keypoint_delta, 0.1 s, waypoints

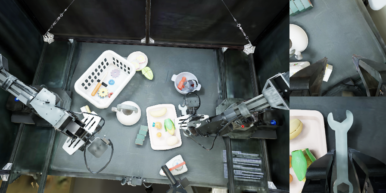R 203 894 217, -6 90 44, 100 2 10, 23. L -192 723 97, 17 98 -11, -59 1 -80, 44. Camera 942, 0 94 34, 100 0 0

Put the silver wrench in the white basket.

R486433524518504492473503490 L501500500496499496501499503
